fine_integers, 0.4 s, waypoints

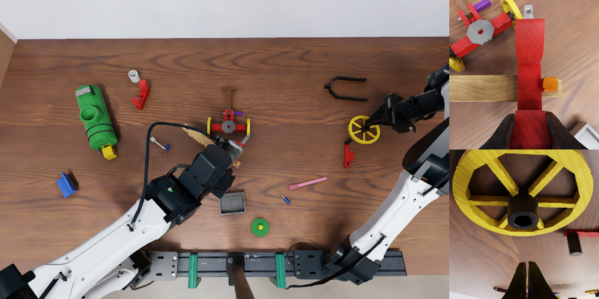R 402 -418 65, 6 50 -86, -99 16 2, 0. L 245 33 140, 52 -35 -78, -60 -80 -4, 20. Camera 56 27 794, 34 0 -94, 0 -100 0
40182,-41807,6469,-17563,20653,4971,0,24516,3315,14042,26558,-9015,9627,2001

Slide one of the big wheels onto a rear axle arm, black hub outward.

39930,-44239,7176,-17319,20814,4500,0,24756,3239,14093,23611,-13065,8540,452
